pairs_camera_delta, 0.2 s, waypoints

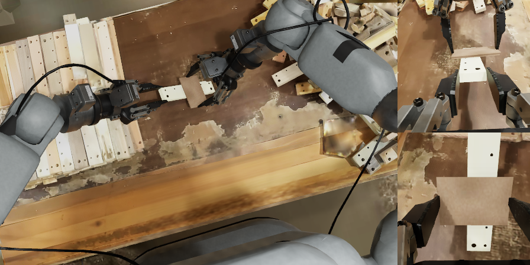R -10 -96 1227, -61 37 70, -37 -92 16, 75. L -83 -83 1181, 74 -19 65, 36 92 -14, 30. Camera 1257, 0 -16 -99

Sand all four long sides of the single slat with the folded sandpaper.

R: position x=+2 y=-6 z=+0 rotation rx=+0.4 ry=+0.1 rz=+0.5 grip=-41 | L: position x=-2 y=+5 z=+3 rotation rx=-0.5 ry=-0.1 rz=+0.3 grip=-30
